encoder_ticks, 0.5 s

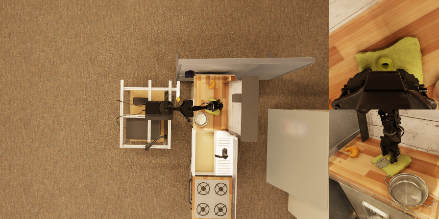R joints 5 22 19 2 48 33, 340 21 20, 3 0 -100, -48 -87 -1, 40. Camera 20 47 2026, -2 -3 -100, 100 2 -2
2102,2304,2259,2070,2591,2424,40

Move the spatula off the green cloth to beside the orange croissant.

2105,2289,2257,2072,2619,2429,22
